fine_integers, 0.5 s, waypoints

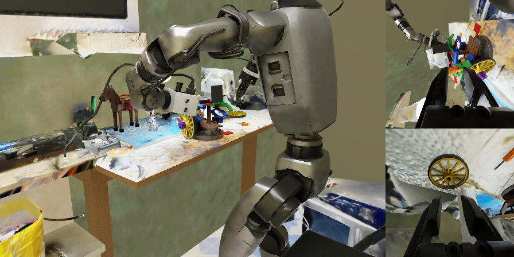R 277 -214 81, 36 22 -91, -50 86 1, 30. L 199 138 121, 7 -96 -26, 3 26 -97, 23. Camera -363 749 302, 64 -71 -29, -74 -67 0
27654,-21406,8050,-7052,26289,1717,2962,19944,13848,12107,-287,24354,-18706,2307

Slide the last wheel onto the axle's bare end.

27430,-21842,6496,-7176,26394,1648,3052,20011,13800,12185,-327,24415,-18717,2398
